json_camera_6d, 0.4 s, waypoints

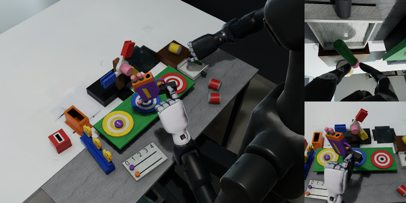R 153 -179 1379, -61 13 78, -60 57 -57, 14, tips 12 101 167, 13 135 184, -2 93 119, -22 96 123, -41 100 123. L 51 -36 1071, -12 -81 57, -8 -56 -82, 28, tips 31 107 165, 32 157 173, 30 105 106, 50 108 102, 68 113 99. Camera 1036, 0 -62 -78
{"right": {"position": [0.153, -0.179, 1.379], "rotation": [0.513, 0.814, 0.272, -0.599, 0.567, -0.565], "gripper": 0.014, "thumb": [0.012, 0.101, 0.167], "index": [0.013, 0.135, 0.184], "middle": [-0.002, 0.093, 0.119], "ring": [-0.022, 0.096, 0.123], "little": [-0.041, 0.100, 0.123]}, "left": {"position": [0.051, -0.036, 1.071], "rotation": [-0.989, 0.149, -0.003, -0.082, -0.561, -0.824], "gripper": 0.028, "thumb": [0.031, 0.107, 0.165], "index": [0.032, 0.157, 0.173], "middle": [0.030, 0.105, 0.106], "ring": [0.050, 0.108, 0.102], "little": [0.068, 0.113, 0.099]}}

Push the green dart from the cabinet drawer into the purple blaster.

{"right": {"position": [0.153, -0.183, 1.379], "rotation": [0.509, 0.815, 0.277, -0.601, 0.567, -0.563], "gripper": 0.000, "thumb": [0.012, 0.101, 0.167], "index": [0.013, 0.135, 0.184], "middle": [-0.002, 0.093, 0.119], "ring": [-0.022, 0.096, 0.123], "little": [-0.041, 0.100, 0.123]}, "left": {"position": [0.050, -0.036, 1.071], "rotation": [-0.989, 0.150, -0.003, -0.082, -0.561, -0.824], "gripper": 0.004, "thumb": [0.031, 0.106, 0.165], "index": [0.032, 0.157, 0.173], "middle": [0.030, 0.105, 0.106], "ring": [0.050, 0.108, 0.102], "little": [0.068, 0.113, 0.099]}}
